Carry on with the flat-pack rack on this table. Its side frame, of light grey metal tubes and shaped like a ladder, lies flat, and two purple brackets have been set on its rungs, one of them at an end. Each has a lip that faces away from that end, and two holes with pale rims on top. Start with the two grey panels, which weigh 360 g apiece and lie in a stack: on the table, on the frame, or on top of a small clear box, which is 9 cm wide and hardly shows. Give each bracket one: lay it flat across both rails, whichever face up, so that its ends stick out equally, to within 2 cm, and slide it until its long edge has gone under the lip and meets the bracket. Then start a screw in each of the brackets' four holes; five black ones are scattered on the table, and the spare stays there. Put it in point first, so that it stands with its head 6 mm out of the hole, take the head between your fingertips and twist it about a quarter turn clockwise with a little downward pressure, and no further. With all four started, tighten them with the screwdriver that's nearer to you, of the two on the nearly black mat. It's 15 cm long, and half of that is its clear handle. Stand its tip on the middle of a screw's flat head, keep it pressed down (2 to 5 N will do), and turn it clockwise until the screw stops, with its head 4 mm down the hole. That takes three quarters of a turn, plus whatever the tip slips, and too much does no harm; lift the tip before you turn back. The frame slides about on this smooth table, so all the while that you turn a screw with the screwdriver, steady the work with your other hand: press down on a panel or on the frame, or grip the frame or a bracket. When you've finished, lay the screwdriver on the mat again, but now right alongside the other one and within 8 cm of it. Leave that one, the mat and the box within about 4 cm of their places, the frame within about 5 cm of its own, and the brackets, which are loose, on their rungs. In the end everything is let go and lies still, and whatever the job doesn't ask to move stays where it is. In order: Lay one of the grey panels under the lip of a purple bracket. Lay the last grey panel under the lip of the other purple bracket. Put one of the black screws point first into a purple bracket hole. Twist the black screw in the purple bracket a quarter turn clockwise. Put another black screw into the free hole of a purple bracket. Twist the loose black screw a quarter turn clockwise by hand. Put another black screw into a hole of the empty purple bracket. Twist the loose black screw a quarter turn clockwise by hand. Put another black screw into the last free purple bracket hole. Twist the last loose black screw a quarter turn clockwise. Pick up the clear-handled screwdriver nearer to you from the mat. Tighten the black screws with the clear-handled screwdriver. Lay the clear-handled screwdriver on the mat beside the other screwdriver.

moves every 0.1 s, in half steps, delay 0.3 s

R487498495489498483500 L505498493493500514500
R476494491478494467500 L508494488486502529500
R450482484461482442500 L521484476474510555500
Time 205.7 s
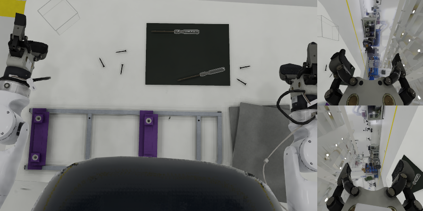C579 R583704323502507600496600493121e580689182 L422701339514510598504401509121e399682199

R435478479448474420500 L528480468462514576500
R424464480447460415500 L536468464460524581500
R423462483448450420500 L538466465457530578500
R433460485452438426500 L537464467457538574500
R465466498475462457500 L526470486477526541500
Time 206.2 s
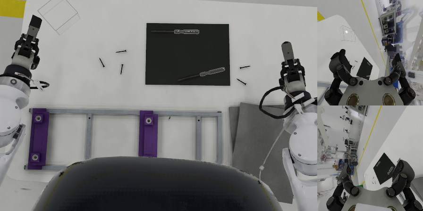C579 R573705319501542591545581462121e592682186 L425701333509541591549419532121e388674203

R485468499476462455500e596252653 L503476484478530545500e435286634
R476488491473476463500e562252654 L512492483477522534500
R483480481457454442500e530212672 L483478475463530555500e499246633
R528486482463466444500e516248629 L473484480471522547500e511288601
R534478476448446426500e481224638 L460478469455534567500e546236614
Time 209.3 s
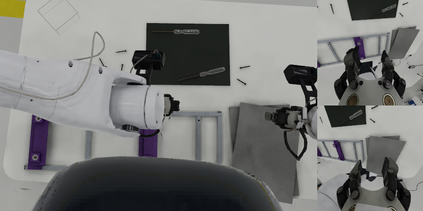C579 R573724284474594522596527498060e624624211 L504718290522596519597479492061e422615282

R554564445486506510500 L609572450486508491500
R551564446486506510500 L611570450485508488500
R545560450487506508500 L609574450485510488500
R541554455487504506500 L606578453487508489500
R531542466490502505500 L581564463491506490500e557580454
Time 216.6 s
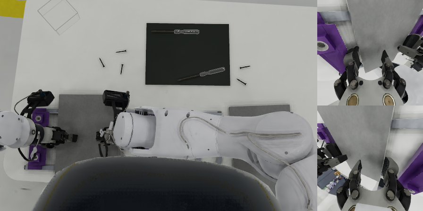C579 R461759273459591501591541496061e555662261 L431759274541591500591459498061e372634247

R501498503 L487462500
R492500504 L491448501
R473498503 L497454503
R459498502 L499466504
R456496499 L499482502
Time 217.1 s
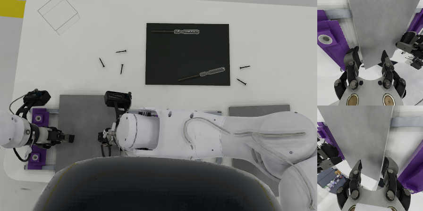C579 R461759273457591501590543497060e555662260 L430753273542591499591458497061e370631244

R460498499 L499492504
R468498499
R475498500
R481498500
R487498500
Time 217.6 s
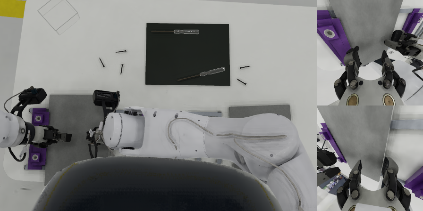C579 R453759274458591502591542497060e548663260 L430748273542591499590458497061e367628240

R492496499
R494496498
R496496499
R496496499
R496496499
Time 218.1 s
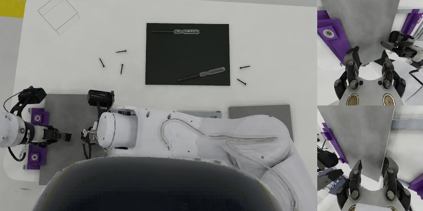C579 R450759274458591502591542497060e545663259 L430748273542591500591458497061e367628240

R496496499
R496498499
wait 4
R504494501
R508492501
R525476502
R541464504
R581462505 L524494498
R611466503501498498500 L546488495499500497500
R638476505 L596478494500500494500
R647482504 L623476493500500494500
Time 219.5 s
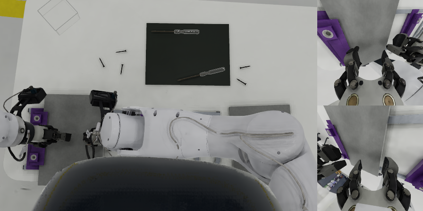C579 R454753272457590501590543498060e553660261 L430747273542591500591458498061e368628241

R652488501 L645476486499502491500
R651490500499500496500 L643482485501500492500
R651492500 L646488482501502492500e551556554
R651494500 L645492479498502493500e558566550
R649498500501502496500 L648494483499500491500
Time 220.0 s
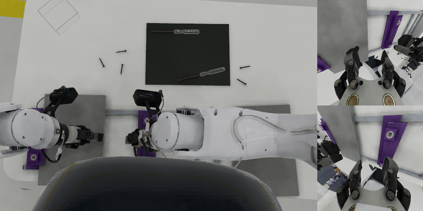C579 R486746271456590500590544499060e581651260 L456743272545589501589455500061e374632250

R645498498 L648496483499500491500
R643500498 L644502483498500493500
R643502498499502497500e574472416 L646504484498500493500
R646504497e568478411 L643508485500498494500e604574518
R645506498501504496500 L643510485500498494500e608572507
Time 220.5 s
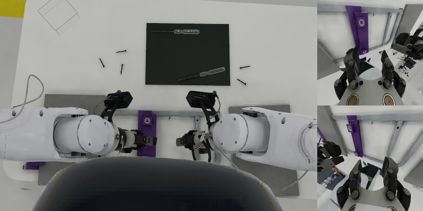C579 R520744269457590499590543501060e605638247 L492741269550587501587450500061e391647263

R649508498 L645514481498498493500
R649510498 L644516483498498493500
R651514499499504497500 L641524484498498493500
R650518496 L638528488498498493500
R648522495e514508448 L604524488
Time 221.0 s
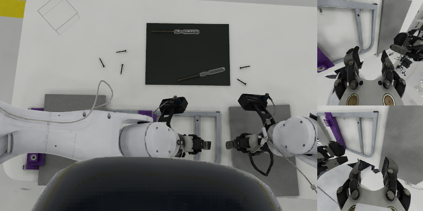C579 R553745268457590498590543504060e619632228 L529743267554584503584446501061e418663267

R642526493499502496500e510514461 L571518491
R607524491 L534512495
R575520491 L513506494
R538510494 L501504496
R518506496 L502502494
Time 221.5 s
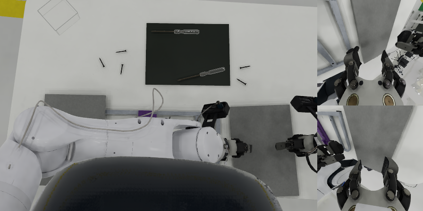C579 R587749267457590498590543505060e623632217 L554748265557582503582443503061e442669264

R506502496 L502502494
R506502496 L502502494
R506502496 L501500496
R506502496
R505502498
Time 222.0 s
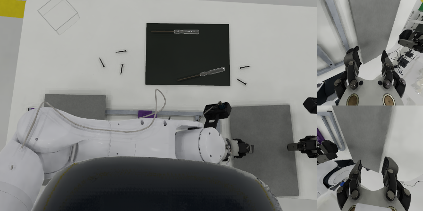C579 R593751267458591498590543504060e623633216 L555749265557582503582443503061e444669264

R505502498
R503502497
hold
hold
hold
hold
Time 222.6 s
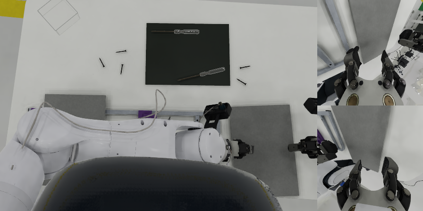C579 R594751266458591498591542503060e623633216 L555749264557582502582443503061e444669263

R498510499 L503512499500500506500
R496520499 L506524500500502513500
R491534495500502500500 L509538499500502519500
R489544496 L509548503500502523500
R489540494 L508542503501500515500
R491534497 L505534504502500507500
R494522498 L499526502
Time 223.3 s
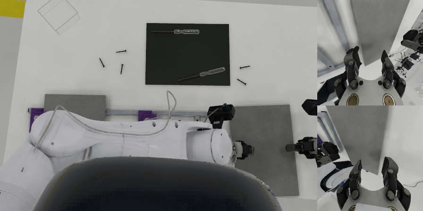C579 R593756266458591500591542502060e622635218 L556755264548588501587452502061e451669262

R494516498 L499516502
R491508501 L504508501
R487502500 L508502503
R483498500 L516500502
R477498500 L520500503
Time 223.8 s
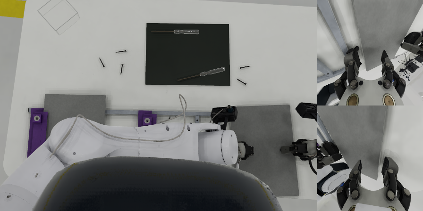C579 R592762265458591499591542502060e620638223 L558761264544590502590456501061e459668259

R478498503 L516500502
R480496503 L513498500
R480488503 L511488500
R478480503 L507480498
R459462507 L489460502
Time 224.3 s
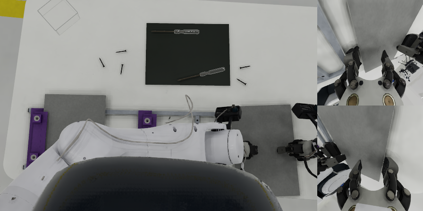C579 R590763265460592499592540501061e620638223 L560762264543590502590457502061e462668257

R439450510 L468446508
R411452517502502505500 L439448517499502496500
R393458519502502505500e501502498 L421456519
R381468519502500507500e494512511 L410470521499502496500
R382480515502500507500 L410478519
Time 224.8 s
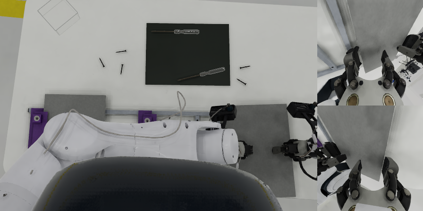C579 R583757265461592498592539500061e621636221 L554756264542591501591458501061e453667262

R379490512502500505500 L409486518501504496500e412468528
R379494512 L407492516e417462524
R381502511500498506500 L409502518
R384510510500498506500 L413512518501502498500
R411520506 L438520512
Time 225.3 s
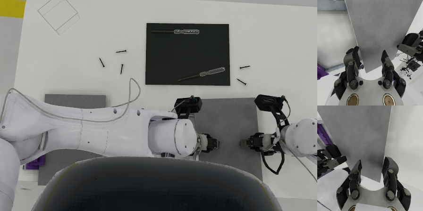C579 R559753269461592501592539497061e619638225 L529752268543590500590457499061e429663269

R437524505 L465524509
R465518502e483526511 L492514504
R474508501e491520501 L503508503
R482502502 L510500501
R483496500 L511496500
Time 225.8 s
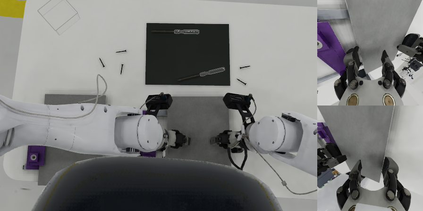C579 R541758271460592501592540497061e612645235 L511758271543590500590457498061e416659270

R483494500 L511494500
R483494500 L511494500
R483494500 L511494500
R483494500 L511494500
R483494500 L511494500
R483494500 L511494500
R483494500 L511494500
R483494500 L511494500
R483494500 L511494500
R483494500 L511494500
R483494500 L511494500
R489496500 L506496500
R496496499 L502496501
R503496499 L494488500
R507498498 L485480499
